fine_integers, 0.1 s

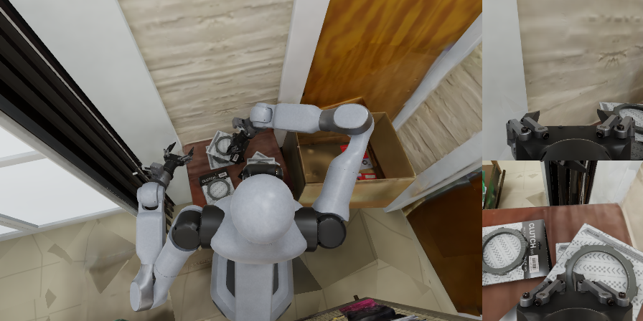R 412 129 87, -12 52 -85, 98 21 0, 12. L 415 324 155, 92 -27 -29, -27 -96 3, 90. Camera -176 34 1165, 45 2 -89, 2 -100 -2
41177,12920,8711,-16686,-20731,-4807,1203,41544,32431,15523,23597,-3036,17515,8980

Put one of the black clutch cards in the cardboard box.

41610,9538,9735,-17280,-20401,-4889,0,41544,32431,15523,23597,-3036,17515,8980
